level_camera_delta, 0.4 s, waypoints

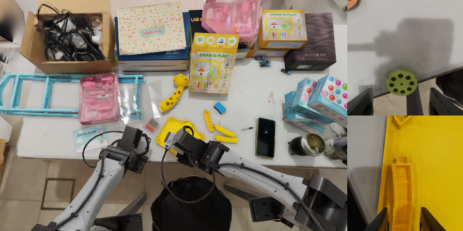R 31 748 58, -34 93 14, 40 1 92, 31. L -152 766 17, 0 100 0, 91 0 -42, 55. Camera 789, 0 97 25, 100 0 0

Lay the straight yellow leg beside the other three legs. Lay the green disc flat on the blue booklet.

R498521502498501498499 L500515502498501500500
